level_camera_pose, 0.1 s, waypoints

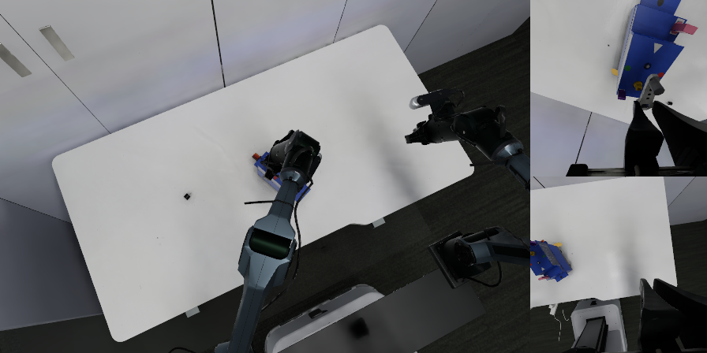R 413 951 380, -9 95 30, 94 -2 33, 16. L 45 1073 347, -28 94 19, -49 3 -87, 23. Camera 1229, 2 96 27, 100 -2 0
R603738345491595530594498533016 L511768337472594519451503413023

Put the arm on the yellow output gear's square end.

R603738345491595529595499532017 L513769336473594518450502413007
